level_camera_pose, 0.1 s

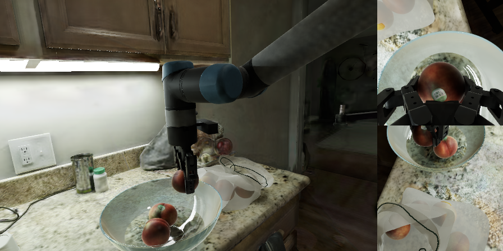R -23 244 507, 0 100 0, 30 0 -95, 64. Camera 380, -1 18 98, 100 6 0
R494561377500600500530500405064

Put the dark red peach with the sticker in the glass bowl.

R491564369500600500523500403064
